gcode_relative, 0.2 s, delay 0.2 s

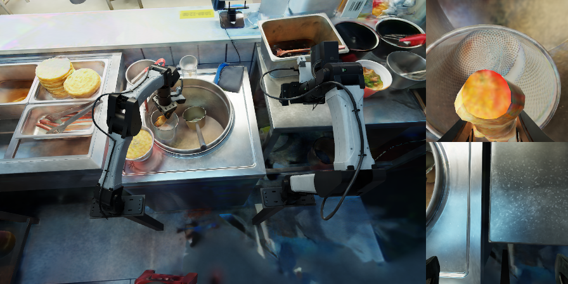R 266 -331 377, 45 7 -89, 4 -100 -6, 89. L 419 165 104, -9 13 -99, -79 -61 -1, 34. Camera -188 -34 968, 46 -2 -89, -6 -100 -1

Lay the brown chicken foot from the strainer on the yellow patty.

T1 G91 G1 X-2.0 Y9.6 Z-1.3 A0.2 B-0.1 C0.4 S81.5
T2 G91 G1 X-5.0 Y-7.2 Z24.4 A-2.4 B-2.4 C3.0 S27.4
